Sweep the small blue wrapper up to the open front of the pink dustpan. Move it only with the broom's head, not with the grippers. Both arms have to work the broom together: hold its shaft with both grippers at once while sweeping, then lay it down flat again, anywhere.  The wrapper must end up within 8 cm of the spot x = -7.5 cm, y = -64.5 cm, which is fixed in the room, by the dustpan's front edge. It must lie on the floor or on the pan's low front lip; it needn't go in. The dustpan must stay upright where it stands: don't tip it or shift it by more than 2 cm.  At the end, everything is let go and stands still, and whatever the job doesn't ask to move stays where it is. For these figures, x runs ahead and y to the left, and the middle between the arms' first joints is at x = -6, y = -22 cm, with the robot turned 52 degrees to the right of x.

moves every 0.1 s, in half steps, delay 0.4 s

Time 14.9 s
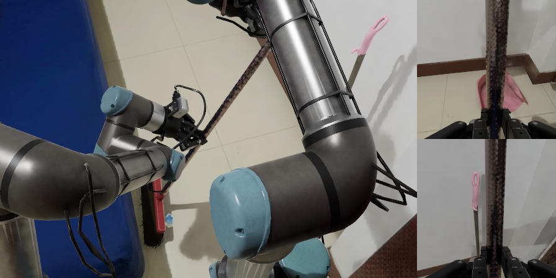C557 R542656423575566500504496400021 L499752417567573513517502401022

hold
hold
hold
hold
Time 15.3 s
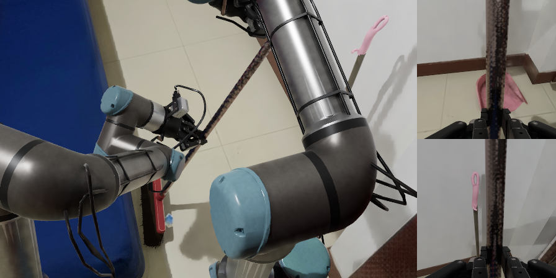C557 R542656423575566500504496400021 L499752417567573513517501401022

R515500501 L512502502
R527500501 L527504502
R550500502 L550504502
R567500501 L568504503
R581496491501504498490 L587502499501504498490
R589492479501508498490 L599500494501508498490
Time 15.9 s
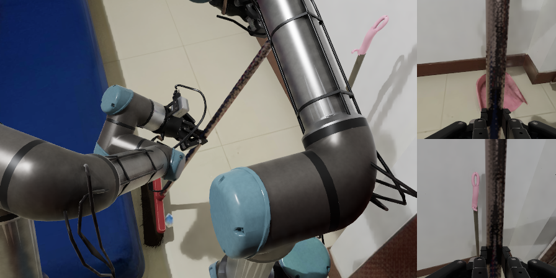C557 R542656423575566500504496400021 L499752417567573512517501401022

R593486465501514496490 L606496486501512496490
R595484455499516496490 L611496482499516496490
R594482451499518496490 L612494480499518496490
R593480448500518494490 L612494478499518496490
